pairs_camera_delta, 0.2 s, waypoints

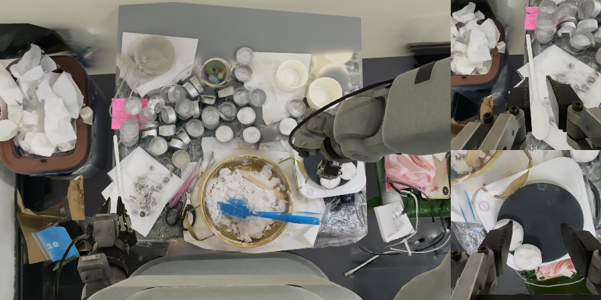R 196 16 1102, 1 16 99, 24 -96 15, 50. L -216 101 1094, -9 -60 80, 99 -12 2, 16. Camera 1196, 0 -15 -99

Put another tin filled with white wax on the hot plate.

R: position x=-49 y=-20 z=+19 rotation rx=+0.2 ry=+0.3 rz=+6.0 grip=+1 | L: position x=+0 y=+0 z=+0
